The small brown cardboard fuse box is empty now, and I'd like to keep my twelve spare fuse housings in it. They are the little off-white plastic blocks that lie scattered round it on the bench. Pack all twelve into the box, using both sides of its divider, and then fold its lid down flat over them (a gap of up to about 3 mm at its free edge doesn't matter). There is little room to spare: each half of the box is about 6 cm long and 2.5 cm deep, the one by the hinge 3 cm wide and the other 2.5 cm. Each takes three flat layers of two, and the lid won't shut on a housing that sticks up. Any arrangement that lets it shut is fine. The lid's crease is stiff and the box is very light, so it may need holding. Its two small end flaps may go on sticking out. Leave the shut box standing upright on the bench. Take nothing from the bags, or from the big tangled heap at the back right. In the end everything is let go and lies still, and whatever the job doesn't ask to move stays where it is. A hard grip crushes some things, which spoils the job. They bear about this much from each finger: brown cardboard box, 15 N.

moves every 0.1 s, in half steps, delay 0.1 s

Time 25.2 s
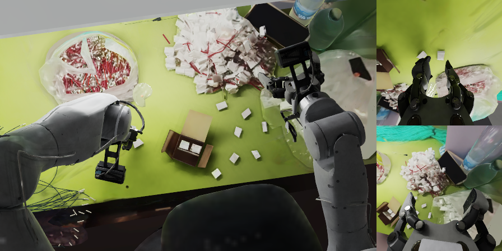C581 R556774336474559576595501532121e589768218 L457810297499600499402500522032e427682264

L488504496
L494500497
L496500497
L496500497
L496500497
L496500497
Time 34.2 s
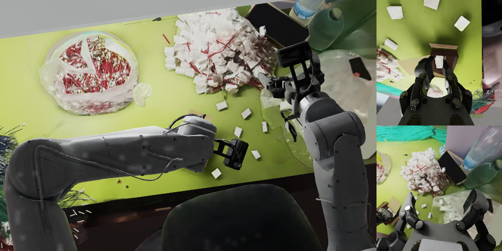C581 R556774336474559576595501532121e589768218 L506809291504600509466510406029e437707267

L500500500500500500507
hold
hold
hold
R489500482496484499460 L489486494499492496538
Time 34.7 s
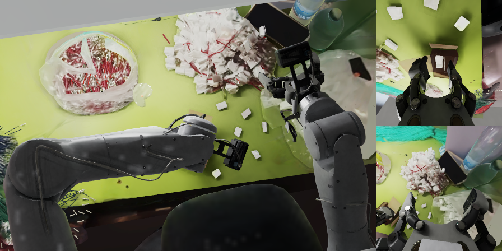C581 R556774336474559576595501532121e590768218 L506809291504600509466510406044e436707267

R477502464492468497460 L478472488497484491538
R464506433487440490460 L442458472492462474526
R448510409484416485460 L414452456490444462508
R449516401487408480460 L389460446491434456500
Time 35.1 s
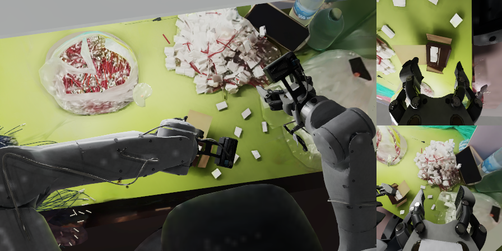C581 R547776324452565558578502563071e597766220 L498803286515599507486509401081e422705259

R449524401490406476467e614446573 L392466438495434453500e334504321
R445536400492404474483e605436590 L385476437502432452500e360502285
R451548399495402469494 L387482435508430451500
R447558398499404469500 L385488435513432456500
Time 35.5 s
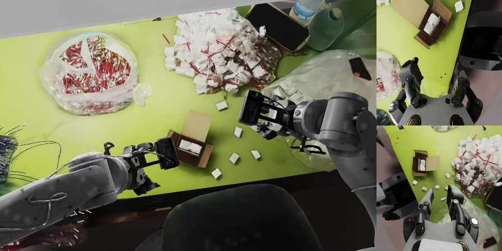C581 R535781302437577512519501598032e614757233 L477796276543588522535505407082e393703225

R441562401504404474500e497468597 L383494433517434460500
R442574408507410479500e480478584 L400500439515444468500
R453584415509418479500 L416506446514454476500
R460584435506440485500 L445506463510470485500
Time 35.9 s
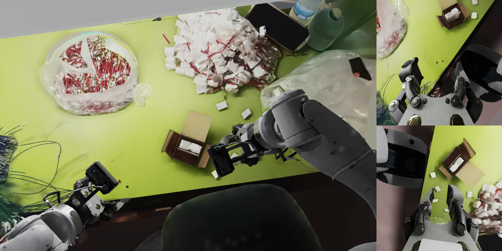C581 R525793285453586481461499592032e614752248 L458793267550571550569502428082e386695192

R483588455508452485500e490416612 L462510472505482493500
R501568480506472489500e486450565 L484504487503492496500
R507540497505488493500 L491504492
R500518502
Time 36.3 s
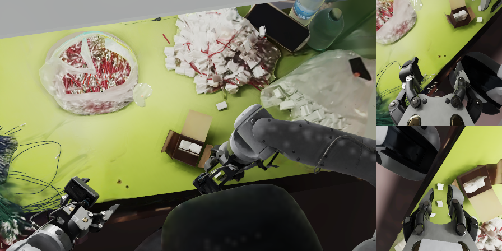C581 R518808274468590471433500575032e613740267 L450794262547563561579500439082e387692185

R499506496
hold
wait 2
R499518496498498500500
R499534494498496500500
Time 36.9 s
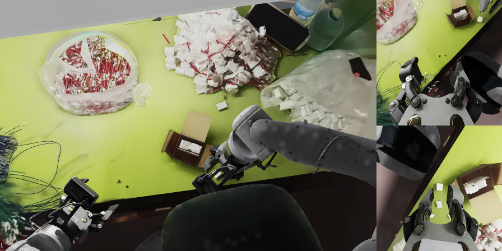C581 R518810274469591472432500574032e612740268 L450794262547564561580500439082e387692185

R501534494e494492511
R500524498
R501510504
hold
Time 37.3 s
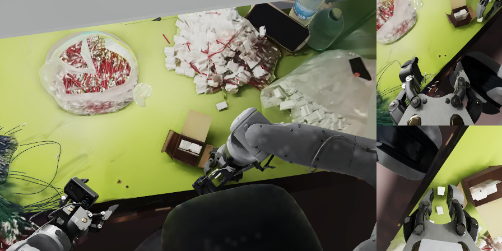C581 R518816273470590470431501572032e611740269 L450794262547564561580500439082e387692185

hold
hold
R498500500500500500469
R498500500500500500469
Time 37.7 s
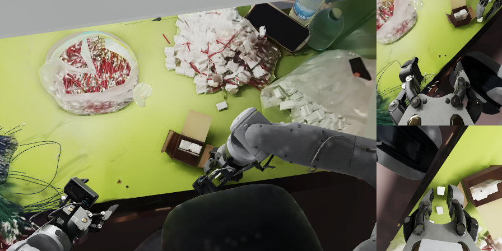C581 R518816273470591470431501572026e610740269 L450794262547564561580500439082e387692185

R500500500500500500481
R500500502502500500487e502486511
R500500502502500500487e502486511
R504500503500500500487
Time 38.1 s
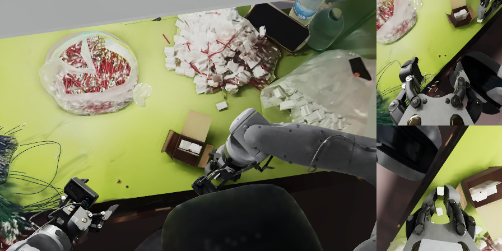C581 R518816273469590470431500573015e610739269 L450794262547564561580500439082e387692185

hold
hold
hold
hold
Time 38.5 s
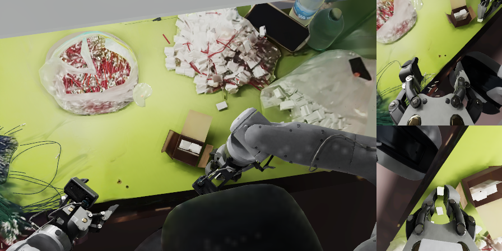C581 R518816273469590470431500573015e610739270 L450794262547564561580500439082e387692185

hold
hold
R498484502502502500490
R495468505502506500490
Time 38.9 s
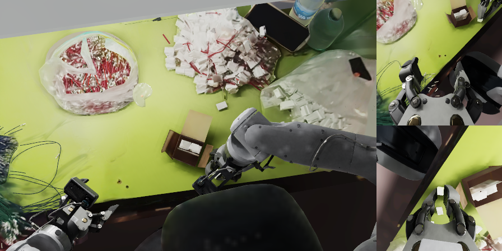C581 R518816273469590471432500573015e611738270 L450794262547564561580500439082e387692185

R472456524504538503490
R452454545506568503490e507488505
R444460548508580503490e494504499
R441468549508582503490
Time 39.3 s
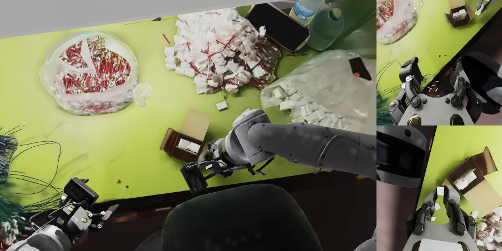C581 R512808281460591487462497592014e611737271 L450794262547564561580500439082e387692185

R437476539505580505490
R438482535506576503490
R446498524504560501490
R453512517504546503490
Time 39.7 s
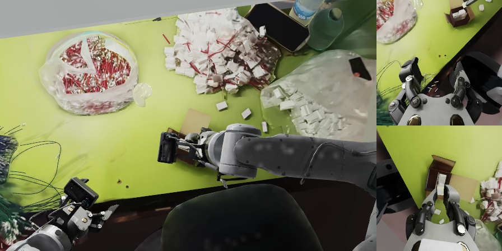C581 R502804291461590517519490598014e604743270 L450794262547564561580500439082e387692185

R475522506502524500490
R489524494
R499516496
R499506496
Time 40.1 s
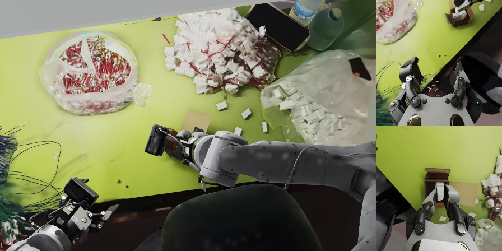C581 R497808293464590524534489593014e598747269 L450794262547564561580500439082e387692185

R497500495
R497500495
R497500495
R499500496
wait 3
R497500504500502500490
R495502505
R495502507500504500490
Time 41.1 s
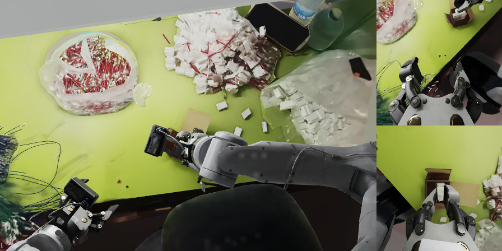C581 R497808293463590524534489593014e597748269 L450794262547564561580500439082e387692185

R494500509
R497500508
R499498506
R499498504
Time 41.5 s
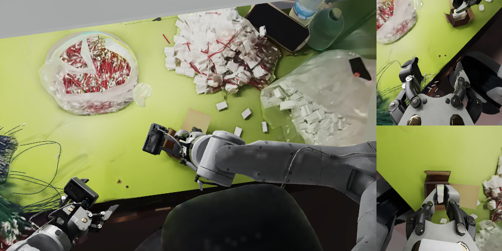C581 R496809293464590524536489593014e596748269 L450794262547564561580500439082e387692185

R499498504
R499498504
R501498504
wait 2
R500500500500502500531
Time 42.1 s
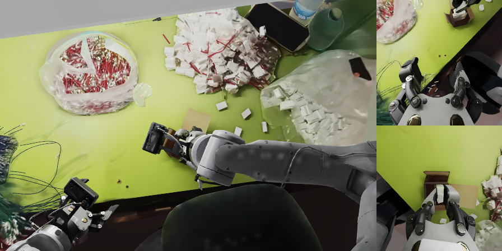C581 R496809294464590524536489593014e596748269 L450794262547564561580500439082e387692185

R500500500500502500531
R500500500500500500525
R500500500500500500507
hold
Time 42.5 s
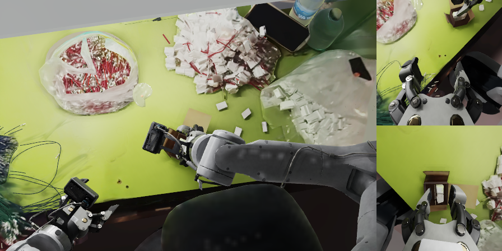C581 R496809294464590524536489593044e596748269 L450794262547564561580500439082e387692185

hold
R500482500500500500493
R500466500500500500493
R524450526494478489487
R553448551487456478491
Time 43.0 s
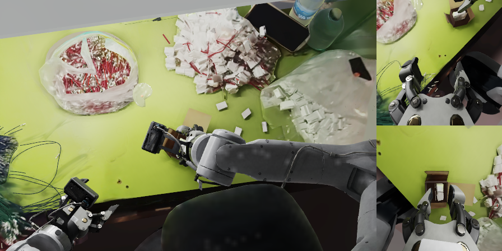C581 R497805293465591521532491594037e596746271 L450794262547564561580500439082e387692185

R578464594493446468494
R587488599494438463500
R588510597496440459500e479422555
R581520590500444462500e467426551
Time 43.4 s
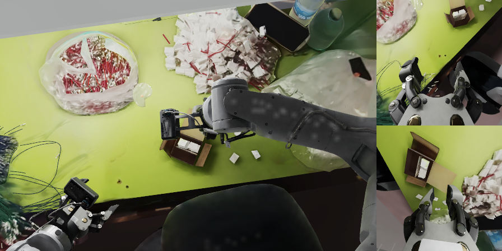C581 R512800307483598501488496599030e596734280 L450794262547564561580500439082e387692185

R555536561502462472500
R530550537503482484500
R511546508499492494500
R504534499e489486508
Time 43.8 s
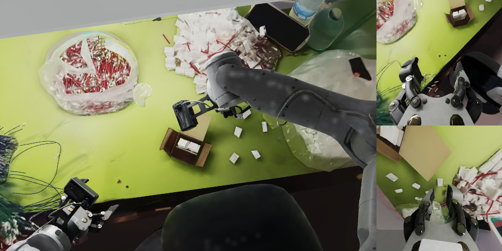C581 R522807319499600500465499593030e591727286 L450794262547564561580500439082e387692185

R501516496e494480511
R504502503
R500500502
hold
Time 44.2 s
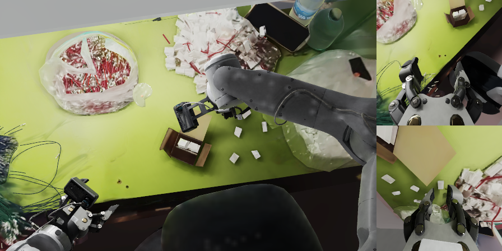C581 R522810318500600500464500593030e590725286 L450794262547564561580500439082e387692185

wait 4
R502516502
R502532502
R504534499
R501528496
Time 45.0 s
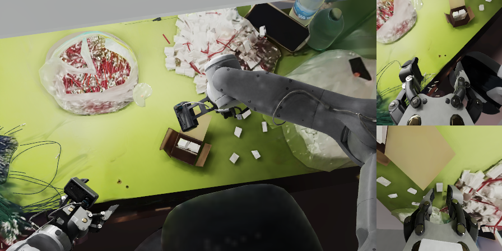C581 R522814319499600500464500593030e589726286 L450794262547564561580500439082e387692185

R500514498500500500471e493492505
R501506496500500500471e495486507
R504500503500500498483
R500498500500500500487
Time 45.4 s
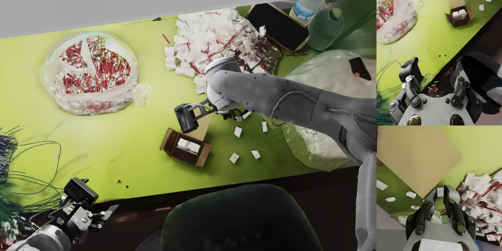C581 R522817319499600500465500593014e588726287 L450794262547564561580500439082e387692185

R500500500500498500487
R500500500500498500487
hold
hold
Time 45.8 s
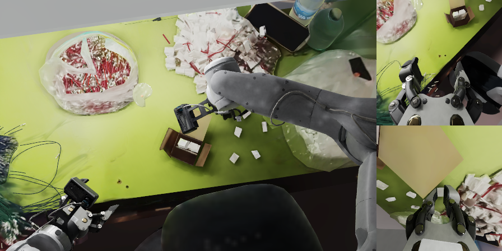C581 R522817318499600500464500593014e588725287 L450794262547564561580500439082e387692185

R500478500
R500456500
R491416492502508500490
R483386481502516500490
R456396448502534502490
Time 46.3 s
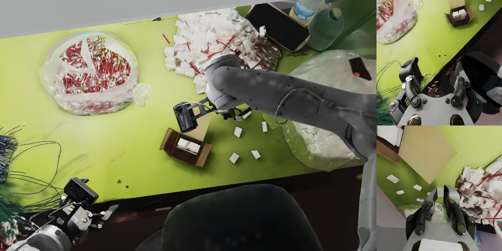C581 R522806316501600499468501595014e590721288 L450794262547564561580500439082e387692185

R440420421502552502490e479460515
R426452393500558502490e457472515
R424468393502562498490
R430516396500556500490
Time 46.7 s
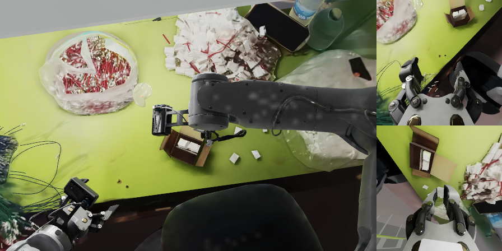C581 R510791301500600501510499599014e586716290 L450794262547564561580500439082e387692185

R433552402498546502490
R463578437496524499490e453528492
R484584471498506500490e469518493
R502564498
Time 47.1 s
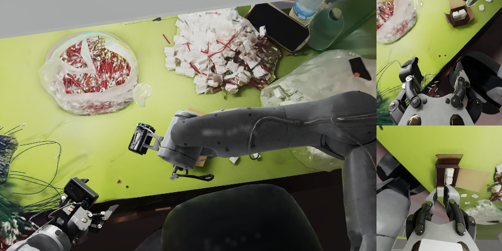C581 R499801285499600500536501593014e576721289 L450794262547564561580500439082e387692185

R503544496
R499522496
R501508496e494494501
Re495490503
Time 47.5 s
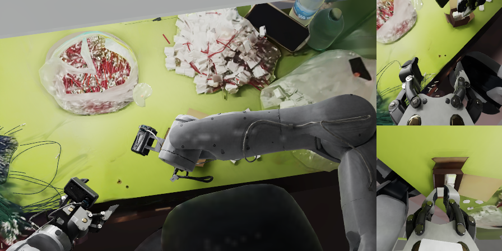C581 R500809285500600500537500593014e575723289 L450794262547564561580500439082e387692185

hold
hold
hold
R496502497
R497502495
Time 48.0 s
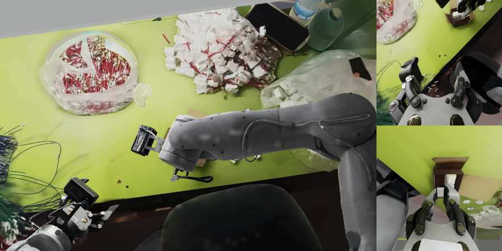C581 R500809285500600500537500593014e574722289 L450794262547564561580500439082e387692185

R498502498
Re495492503
Re495492503
hold
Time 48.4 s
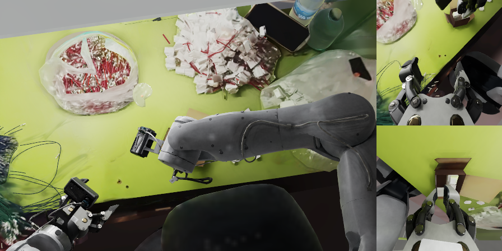C581 R499809285500600500537500593014e574722289 L450794262547564561580500439082e387692185

hold
R500500500500500500531
R500500500500500500531
R500500500500500500525
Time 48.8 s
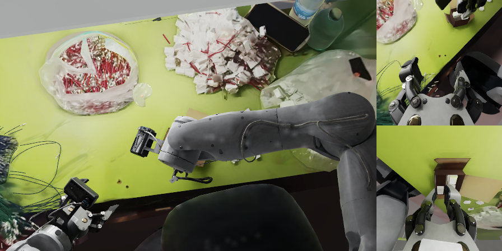C581 R499809285500600500537500593029e573722289 L450794262547564561580500439082e387692185

R500500500500500500507
hold
hold
R508488503500490500493
R515476506500480500493
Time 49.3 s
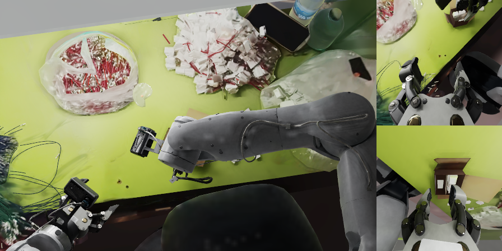C581 R500809285499600500536500593043e574721289 L450794262547564561580500439082e387692185

R539478520500450500487
R560486530500424500491
R575494538502418498495e553448511
R577496539502414498500e554450507
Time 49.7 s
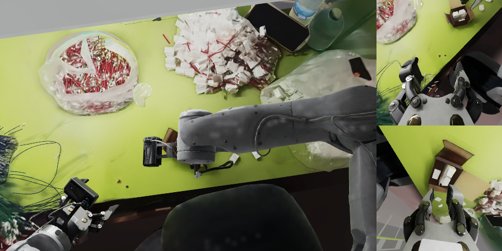C581 R507806288499600499494501600031e580715291 L450794262547564561580500439082e387692185

R577500539502414498500
R577502539500414498500
R575506536500416498500
R574506534500420498500e559490487
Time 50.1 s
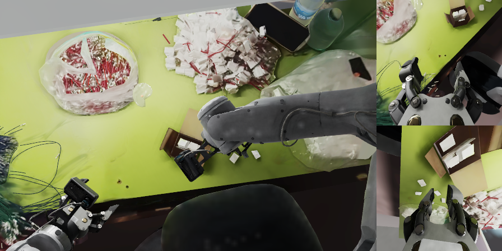C581 R521806296499600500434500575030e591707291 L450794262547564561580500439082e387692185

R563512524500434498500
R551516520500448500500
R529520507498468500500
R520522503498486498500e493482505
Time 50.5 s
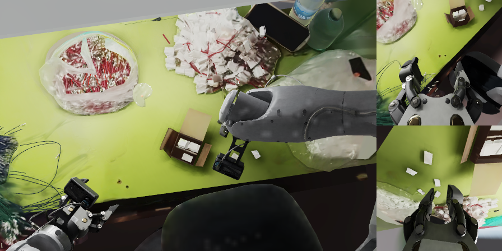C581 R531808301500600500407499538030e599706289 L450794262547564561580500439082e387692185

R508514501e487482506
R505502505
hold
hold
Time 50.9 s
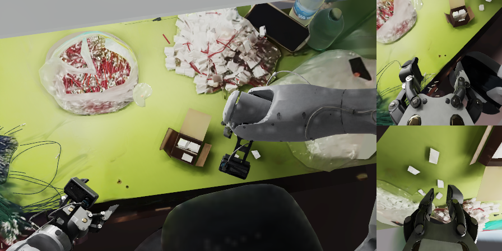C581 R533811301500600500406501534030e598704290 L450794262547564561580500439082e387692185

hold
R502518500500498500500
R502534502500494500500
R504536499
R503526496e472484510
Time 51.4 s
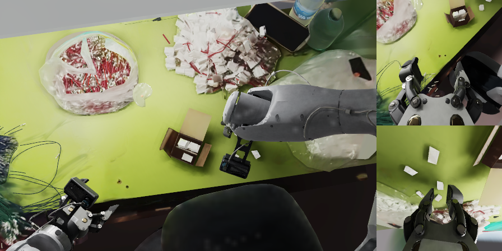C581 R533814302500600500405500532030e597705290 L450794262547564561580500439082e387692185

R501514496500500500470e468468511
R503502505502498498470
R501498504500500500482
R500500500500500500487e493492503
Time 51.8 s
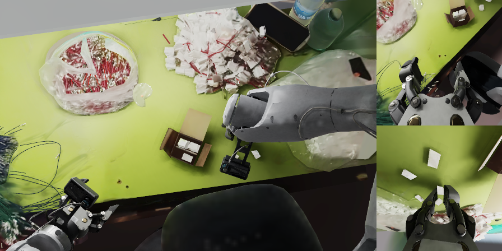C581 R533817301500600500405500532014e593702292 L450794262547564561580500439082e387692185

R500500500500500500487e493492503
R500500500500500500487
hold
hold
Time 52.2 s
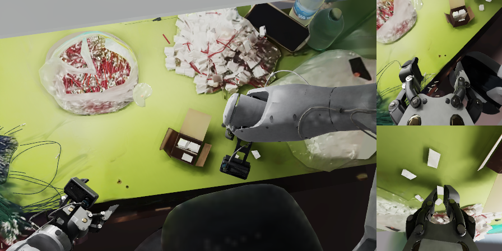C581 R533817302500600500405500532014e592701292 L450794262547564561580500439082e387692185

R494482497500508500490
R488464496500514498490
R457454489498546498490e467470507
R430454481498576498490e442474511
R413462476499592494490
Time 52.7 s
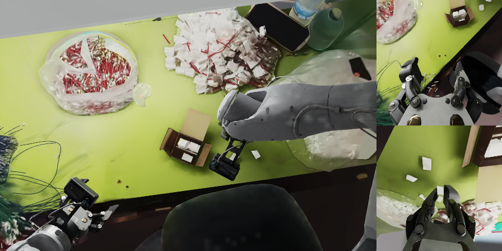C581 R529811299501600498415502553014e590699292 L450794262547564561580500439082e387692185

R407466473497598493490
R406476469495600495490
R410484467494592497490e452546498
R416492470494588499490e462556496
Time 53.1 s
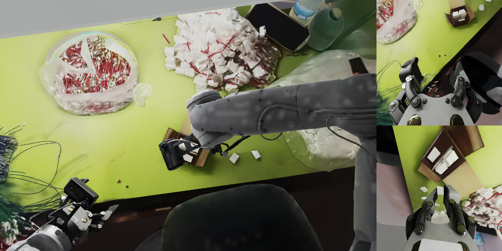C581 R512805294502600495470505595014e577700293 L450794262547564561580500439082e387692185

R415496464491588503490
R430508471494572501490
R441520476494558501490
R466528484496532501490
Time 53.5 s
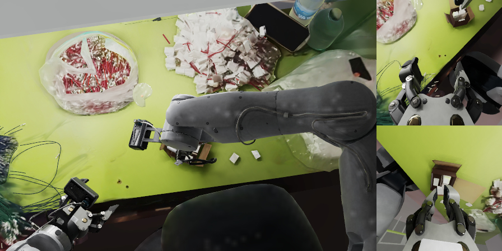C581 R497805289497600491528509596014e570709292 L450794262547564561580500439082e387692185

R485528492498512502490
R497516495
R500508498
Re500510498
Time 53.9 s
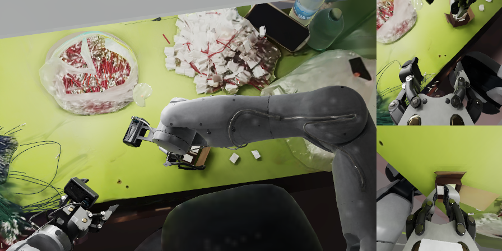C581 R494809287495599490537511592014e568714291 L450794262547564561580500439082e387692185

hold
hold
hold
hold
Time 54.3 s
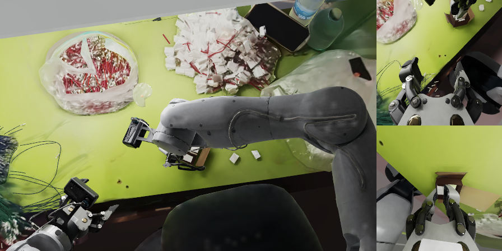C581 R494809287495599490537511592014e568714291 L450794262547564561580500439082e387692185

R500500502500500498531
R500498502500500498531
R500498500500498500525
R500498500500498500507
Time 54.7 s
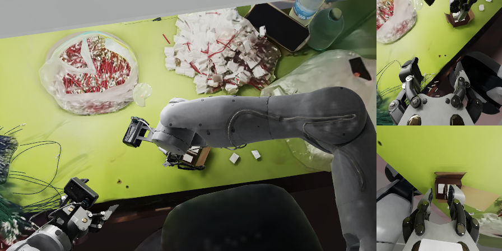C581 R494809287496599490537511592040e568714291 L450794262547564561580500439082e387692185

hold
hold
R508480503502494500492
R515460508502490500492
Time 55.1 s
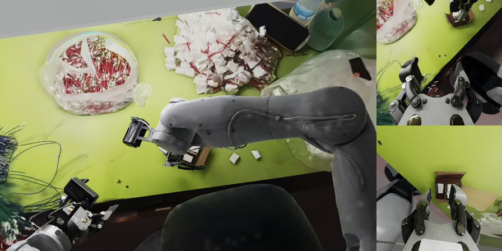C581 R494808287496599490536511593043e569713291 L450794262547564561580500439082e387692185

R559460536504460501486
R598468560506434499491
R628484575511426498494
R630494576510422500500
